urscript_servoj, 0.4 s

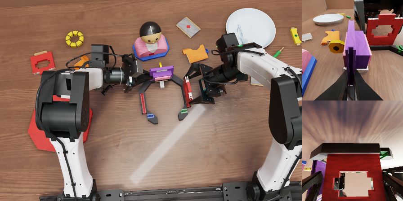R joints 9 116 73 -49 -47 90, 335 -79 55, -10 70 -71, -99 -11 2, 87. L joints -6 128 68 -3 69 63, 399 50 45, 6 -96 -28, -100 -6 -3, 9. Camera 30 52 850, 33 0 -94, -6 -100 -2
servoj([0.1493, 2.0204, 1.2675, -0.8571, -0.8196, 1.5787]) # right
rq_move(18) # right
servoj([-0.1105, 2.2261, 1.1796, -0.0457, 1.2126, 1.1035]) # left
rq_move(230) # left

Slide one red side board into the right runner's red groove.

servoj([0.1468, 2.0338, 1.2896, -0.8629, -0.8174, 1.5758]) # right
rq_move(19) # right
servoj([-0.1056, 2.2231, 1.1726, -0.0288, 1.2099, 1.0939]) # left
rq_move(255) # left
